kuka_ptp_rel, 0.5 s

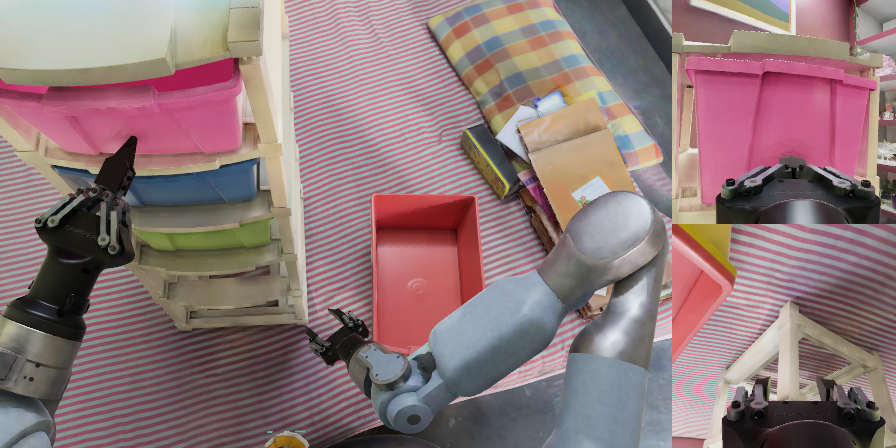R joints -141 -63 84 136 -63 -15 -65, 373 26 195, 62 33 -71, -47 88 0, 51. L joints 120 -3 -136 -132 -119 24 -16, 438 187 758, 85 -51 15, -51 -86 -1, 0. Camera 106 45 1241, 40 -7 -91, -19 -98 0

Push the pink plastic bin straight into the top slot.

R: GRIP(51.7)
L: PTP_REL {A1 0.86, A2 1.82, A3 0.88, A4 1.34, A5 1.50, A6 -1.12, A7 0.12}
